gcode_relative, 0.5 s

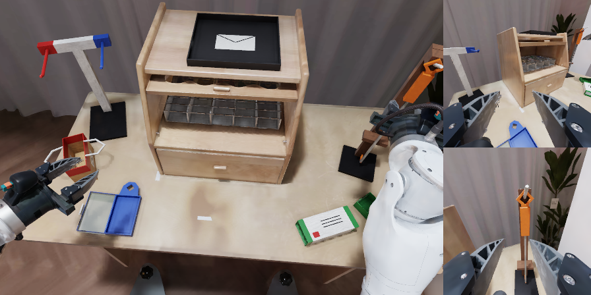R 529 -425 354, 92 -31 -24, -33 -94 -8, 47. L 392 295 253, 82 -52 -26, -54 -84 0, 60. Camera 83 -40 821, 56 3 -83, 5 -100 0

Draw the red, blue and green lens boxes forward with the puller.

T1 G91 G1 X5.2 Y-13.9 Z7.1 A-2.6 B1.4 C-1.8 S46.4
T2 G91 G1 X0.0 Y0.0 Z0.0 A-0.1 B0.1 C-0.1 S59.5
